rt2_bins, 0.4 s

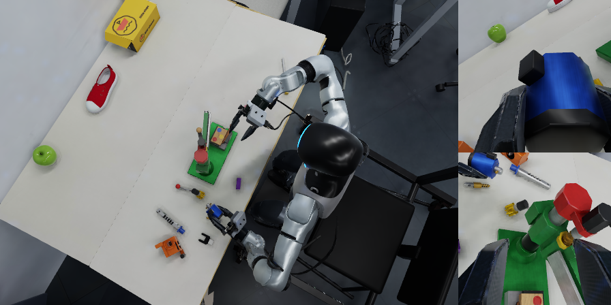R 265 14 257, 17 87 -47, 93 1 37, 40. L 225 250 93, 98 -18 -4, -18 -87 -46, 38. Camera 156 274 1159, 11 -21 -97, -88 -47 0

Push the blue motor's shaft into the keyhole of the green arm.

0 128 128 128 128 128 128 123 143 130 139 173 106 97 254
